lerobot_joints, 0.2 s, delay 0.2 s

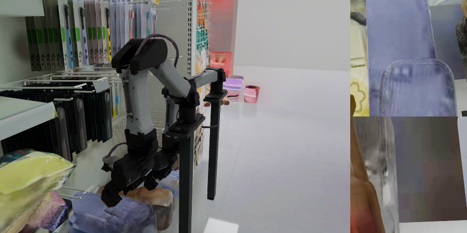R joints 73 184 100 5 32 73, 201 131 146, 54 -1 -84, -5 -100 -2, 94. L joints 80 141 46 7 39 84, 149 480 332, 62 -8 -78, -10 -99 3, 93. Camera -298 1091 848, 35 -88 -33, -93 -37 0
{"right_j1.pos": 72.8, "right_j2.pos": 184.4, "right_j3.pos": 100.0, "right_j4.pos": 4.7, "right_j5.pos": 31.8, "right_j6.pos": 72.7, "right_grip.pos": 99, "left_j1.pos": 80.0, "left_j2.pos": 141.2, "left_j3.pos": 46.3, "left_j4.pos": 6.8, "left_j5.pos": 39.0, "left_j6.pos": 84.1, "left_grip.pos": 99}

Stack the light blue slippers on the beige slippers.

{"right_j1.pos": 72.9, "right_j2.pos": 179.7, "right_j3.pos": 85.6, "right_j4.pos": 18.2, "right_j5.pos": 38.8, "right_j6.pos": 76.9, "right_grip.pos": 100, "left_j1.pos": 80.0, "left_j2.pos": 141.2, "left_j3.pos": 46.3, "left_j4.pos": 6.8, "left_j5.pos": 39.0, "left_j6.pos": 84.1, "left_grip.pos": 100}
